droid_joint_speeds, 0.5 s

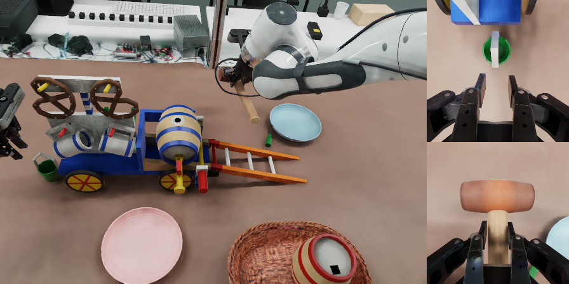R joints 53 43 -19 -82 -3 147 39, 659 -30 167, 43 6 -90, 12 -99 -1, 30. L joints -7 -7 20 -152 -20 144 120, 400 586 127, 4 -24 -97, -100 -1 -3, 28. Camera -107 182 745, 65 -14 -75, -9 -99 10

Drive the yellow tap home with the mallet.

[0.04, 0.44, -0.16, 0.46, -0.03, -0.16, 0.38, 1.00, -0.01, 0.00, 0.00, 0.00, 0.02, 0.00, -0.01, 0.67]
